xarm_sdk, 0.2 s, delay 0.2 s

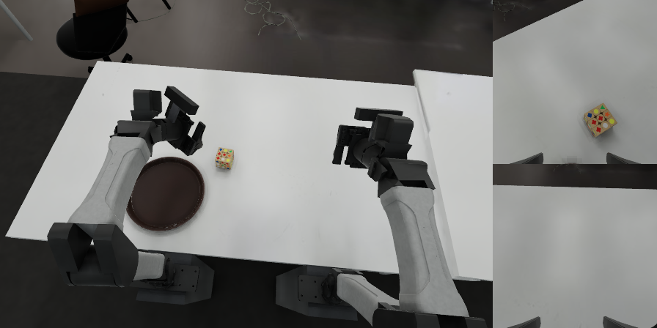R 336 -251 229, 74 -1 -67, 0 -100 1, 73. L 377 207 185, 60 -44 -67, -61 -79 -2, 74. Camera -22 20 820, 46 2 -89, 8 -100 2
right.set_servo_cartesian([335.9, -250.6, 229.0, 179.1, -47.8, 0.8])
right.set_gripper_position(843)
left.set_servo_cartesian([377.2, 206.7, 185.3, -178.3, -47.9, -38.6])
left.set_gripper_position(850)

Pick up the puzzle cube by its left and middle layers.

left.set_servo_cartesian([392.9, 181.1, 145.7, -178.4, -46.6, -62.1])
